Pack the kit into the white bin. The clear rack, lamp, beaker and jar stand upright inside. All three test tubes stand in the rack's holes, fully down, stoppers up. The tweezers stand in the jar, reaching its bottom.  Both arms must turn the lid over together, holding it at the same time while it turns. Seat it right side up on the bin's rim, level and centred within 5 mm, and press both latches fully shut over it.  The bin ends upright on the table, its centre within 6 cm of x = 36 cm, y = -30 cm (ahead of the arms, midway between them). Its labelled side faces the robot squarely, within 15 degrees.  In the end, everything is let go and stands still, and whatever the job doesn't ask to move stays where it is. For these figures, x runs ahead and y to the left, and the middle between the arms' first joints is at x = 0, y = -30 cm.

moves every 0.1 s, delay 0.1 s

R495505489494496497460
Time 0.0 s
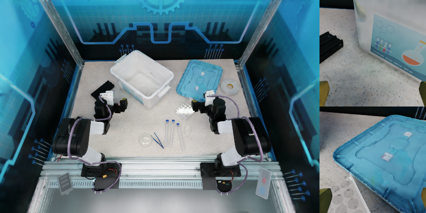C560 R562717385477537590596494527093 L437712386514540591598484492093

R490510478488491495460
R484508466484486492460
R479505459482482491468
R475502454480479491477
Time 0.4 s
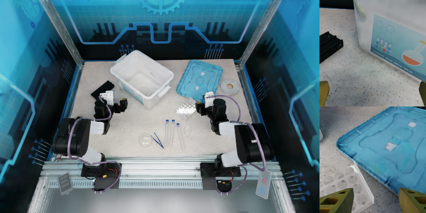C560 R561718380475546585594492532038 L437712386514540591598484492093

R473499452479478491493
R479498463484482493500
R480497461483481493500
R480497457481480492500
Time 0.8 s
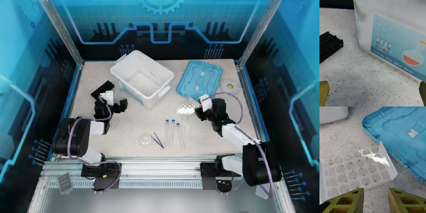C560 R556716369467561572587491548023 L437712386514540591598484492093

R476488461483479492500
R474481466487479493500
R477484475489483495500
R480487482491485496500
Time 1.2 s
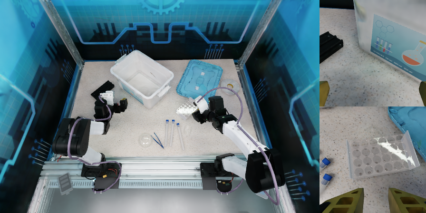C560 R550712361461573557577491563023 L437712386514540591598484492093

R481492491493488498500
R480496498494490499500
R480500504496492500500
R480499509499494501500
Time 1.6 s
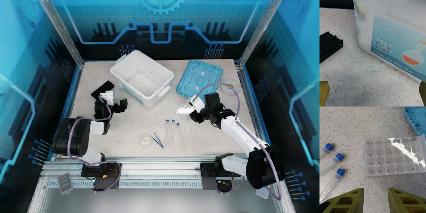C560 R546711360460578548571493570023 L437712386514540591598484492093

R482499511501495502500
R483498513503496503500
R485494513504497503500
R487494510504498503500
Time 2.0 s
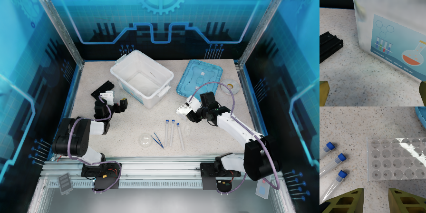C560 R543715361459580544568495573023 L437712386514540591598484492093

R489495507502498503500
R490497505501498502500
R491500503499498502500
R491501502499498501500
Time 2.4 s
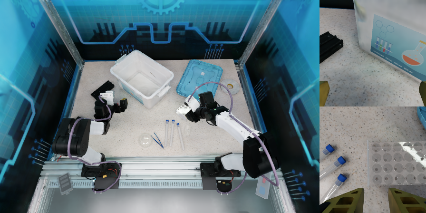C560 R542716362459580544567495574023 L437712386514540591598484492093

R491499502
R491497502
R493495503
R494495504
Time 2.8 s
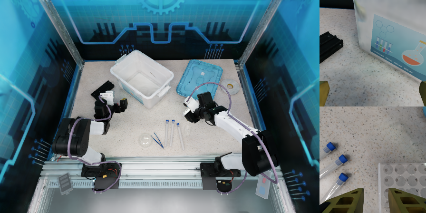C560 R541717362459581542567495574023 L437712386514540591598484492093

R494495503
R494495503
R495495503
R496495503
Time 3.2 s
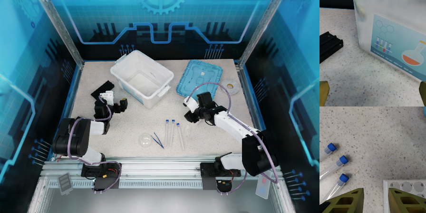C560 R540717362458580542566495575023 L437712386514540591598484492093

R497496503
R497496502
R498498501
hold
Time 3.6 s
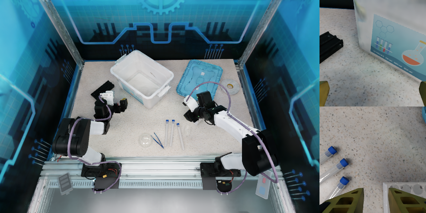C560 R540716363458580543567495574023 L437712386514540591598484492093

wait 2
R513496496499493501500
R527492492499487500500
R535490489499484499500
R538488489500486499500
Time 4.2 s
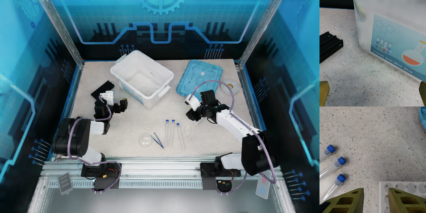C560 R544715364455579542564496577023 L437712386514540591598484492093

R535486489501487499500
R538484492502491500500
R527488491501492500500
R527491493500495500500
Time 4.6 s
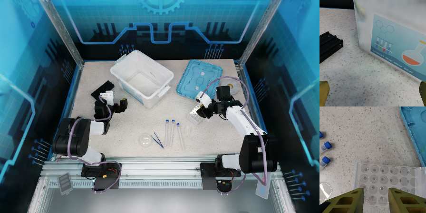C560 R557711366454578542560493580023 L437712386514540591598484492093

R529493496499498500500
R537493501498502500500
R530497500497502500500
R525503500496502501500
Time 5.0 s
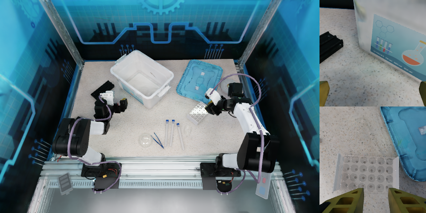C560 R568706370456577546563490577023 L437712386514540591598484492093

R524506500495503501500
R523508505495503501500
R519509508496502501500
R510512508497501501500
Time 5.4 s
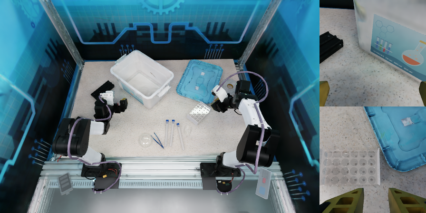C560 R576707374459578547567491574023 L437712386514540591598484492093

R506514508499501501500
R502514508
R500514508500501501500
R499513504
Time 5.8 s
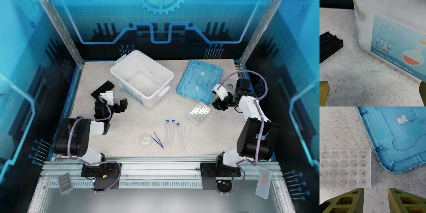C560 R578710378459578548567490573023 L437712386514540591598484492093

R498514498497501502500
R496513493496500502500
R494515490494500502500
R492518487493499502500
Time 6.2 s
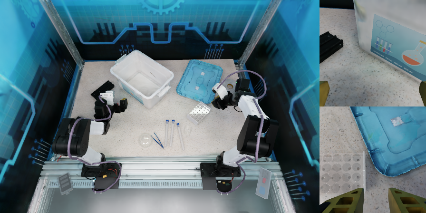C560 R579711380459577549568490572023 L437712386514540591598484492093

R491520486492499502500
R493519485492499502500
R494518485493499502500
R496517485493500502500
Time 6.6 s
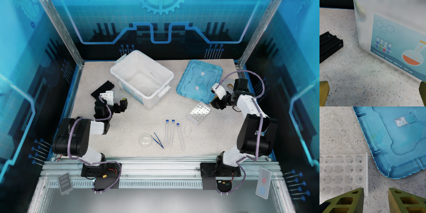C560 R577712380458577548567491573023 L437712386514540591598484492093

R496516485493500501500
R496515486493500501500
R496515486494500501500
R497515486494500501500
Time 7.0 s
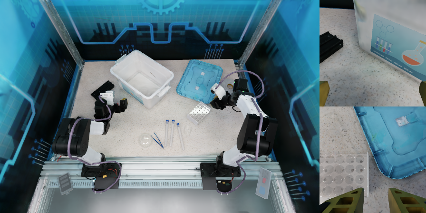C560 R577713380458578547567492574023 L437712386514540591598484492093

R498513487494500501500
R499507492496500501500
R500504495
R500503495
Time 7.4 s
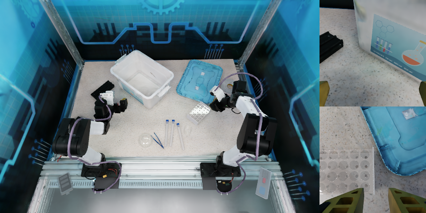C560 R576716378457579544567495574023 L437712386514540591598484492093

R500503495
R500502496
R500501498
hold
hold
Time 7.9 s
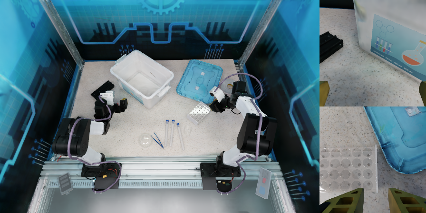C560 R576716377457580543567497574023 L437712386514540591598484492093

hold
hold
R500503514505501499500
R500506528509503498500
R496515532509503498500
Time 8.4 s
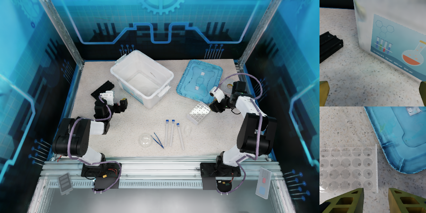C560 R576717377457579543567497574023 L437712386514540591598484492093

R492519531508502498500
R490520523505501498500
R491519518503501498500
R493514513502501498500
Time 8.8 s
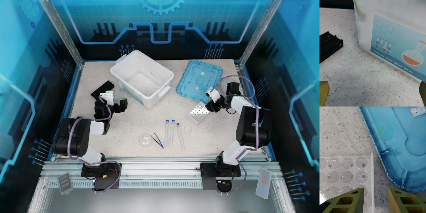C560 R572725382456579543567497574023 L437712386514540591598484492093

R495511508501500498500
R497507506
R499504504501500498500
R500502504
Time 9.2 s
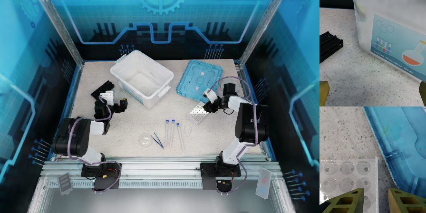C560 R570729383455579541567499575023 L437712386514540591598484492093

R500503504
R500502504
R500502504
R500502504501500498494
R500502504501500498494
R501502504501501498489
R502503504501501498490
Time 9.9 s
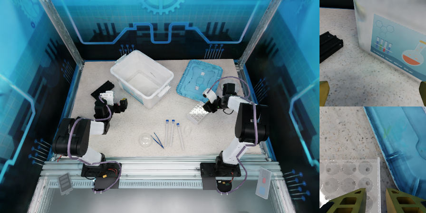C560 R569729383455579541566498575016 L437712386514540591598484492093

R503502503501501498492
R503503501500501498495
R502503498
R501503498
